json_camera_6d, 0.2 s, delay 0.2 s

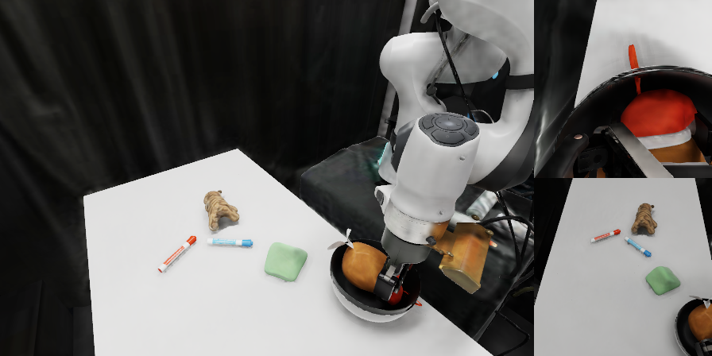R 243 217 522, 2 83 56, -66 43 -61, 59. Camera 538, -3 -83 -56
{"arm": {"position": [0.243, 0.217, 0.522], "rotation": [0.750, 0.353, -0.559, -0.660, 0.431, -0.615], "gripper": 0.059}}

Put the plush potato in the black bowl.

{"arm": {"position": [0.242, 0.220, 0.523], "rotation": [0.753, 0.350, -0.556, -0.657, 0.436, -0.615], "gripper": 0.019}}
